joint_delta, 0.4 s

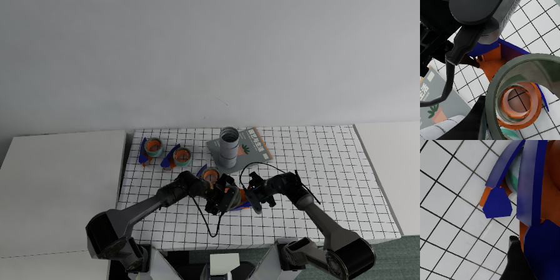R joints 21 72 -45 14 51 -110, 216 -160 157, 20 29 -94, 78 53 33, 42. L joints -56 87 -69 -23 45 87, 178 -51 219, 9 -59 -80, -77 48 -43, 90. Camera -95 20 1066, 52 -1 -85, -1 -100 0

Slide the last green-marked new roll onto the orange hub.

R500500500500500500458 L499536480455474521459
